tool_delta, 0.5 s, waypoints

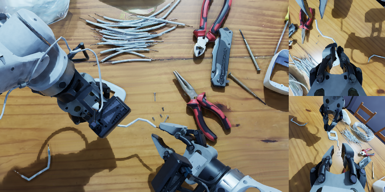R 30 806 84, -72 25 65, 54 -38 75, 24. L -71 828 111, 51 78 -36, -68 11 -72, 2. Camera 902, 0 98 19, 100 0 0

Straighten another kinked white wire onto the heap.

R501501517499500500476 L500500500500500500498
